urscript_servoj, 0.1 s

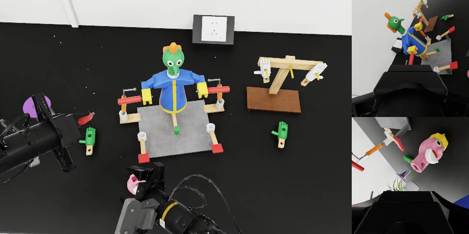R joints 49 105 -63 -3 -9 -41, 339 87 142, 64 64 -44, -72 27 -64, 70. L joints 3 96 -76 -67 46 -53, 447 176 259, 64 -64 -43, -72 -30 -62, 13. Camera 135 -4 824, 49 -2 -87, -3 -100 1
servoj([0.8606, 1.8313, -1.0913, -0.0466, -0.1514, -0.7076]) # right
rq_move(47) # right
servoj([0.0540, 1.6748, -1.3198, -1.1634, 0.8083, -0.9192]) # left
rq_move(215) # left

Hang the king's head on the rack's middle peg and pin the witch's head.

servoj([0.8762, 1.8136, -1.0309, 0.0597, -0.2566, -0.5897]) # right
rq_move(46) # right
rq_move(255) # left
